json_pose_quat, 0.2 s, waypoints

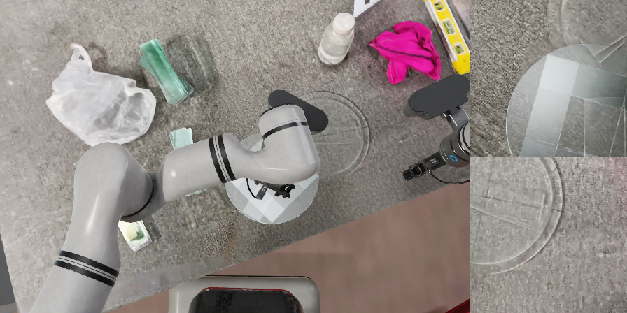R 327 -341 73, 0 0 -100, 42 -91 0, 47. L 294 -46 64, -1 1 -100, -49 -87 -1, 38. Camera 157 -1 880, 23 2 -97, 1 -100 -2
{"right": {"position": [0.327, -0.341, 0.073], "rotation": [0.002, 0.977, 0.214, -0.003], "gripper": 0.047}, "left": {"position": [0.294, -0.046, 0.064], "rotation": [0.004, -0.967, 0.255, 0.004], "gripper": 0.038}}

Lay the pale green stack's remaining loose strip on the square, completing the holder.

{"right": {"rotation": [0.002, 0.977, 0.215, -0.003]}, "left": {"position": [0.288, -0.066, 0.061], "rotation": [0.003, -0.955, 0.297, 0.004], "gripper": 0.026}}
